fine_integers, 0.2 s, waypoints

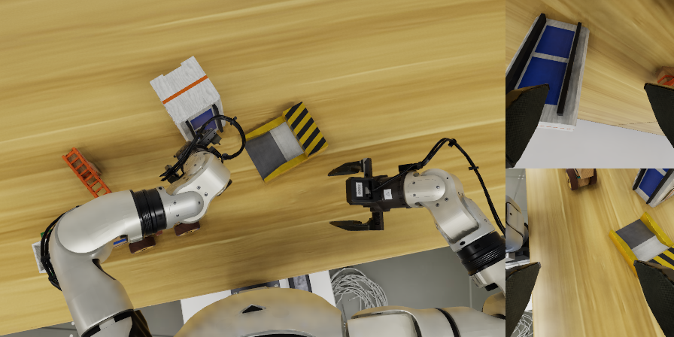R 192 -167 172, 14 70 -70, 98 -18 1, 79. L 326 72 146, 46 23 -86, -57 82 -8, 80. Camera 126 -11 894, 19 -4 -98, -18 -98 0
19199,-16681,17179,-19276,-16119,-8258,7901,32585,7164,14581,-8074,24734,1104,7968

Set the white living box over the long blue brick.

19209,-16681,17183,-19190,-16081,-8243,8008,34156,4234,13122,-6148,24238,1576,7976
